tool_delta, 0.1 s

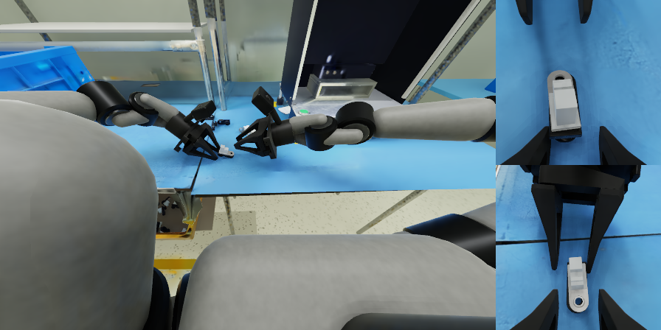R -20 239 312, -92 36 14, 13 -5 99, 25. L -90 281 318, 72 68 -16, -21 0 -98, 30. Base. Camera 296, 0 72 69, 100 0 0

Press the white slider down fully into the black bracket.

R509503480499501499501 L500499479501499499499 B500500500
